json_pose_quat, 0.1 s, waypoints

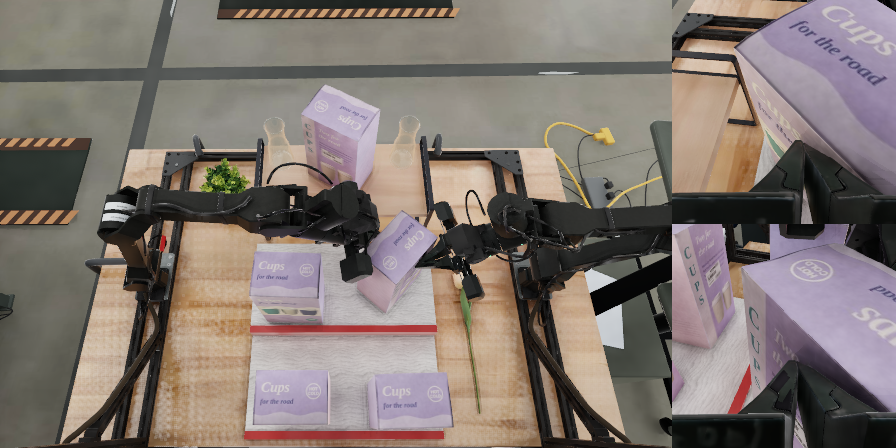R -35 -146 249, -20 88 -43, 97 24 4, 0. L 24 -62 249, 13 -75 -65, -99 -14 -3, 0. Camera -303 11 1023, 42 1 -91, 0 -100 -1
{"right": {"position": [-0.035, -0.146, 0.249], "rotation": [0.411, -0.512, -0.672, -0.343], "gripper": 0.000}, "left": {"position": [0.024, -0.062, 0.249], "rotation": [0.263, 0.681, -0.600, 0.326], "gripper": 0.000}}

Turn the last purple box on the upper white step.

{"right": {"position": [-0.022, -0.153, 0.252], "rotation": [0.417, -0.512, -0.670, -0.339]}, "left": {"position": [0.005, -0.054, 0.254], "rotation": [0.248, 0.693, -0.590, 0.332]}}
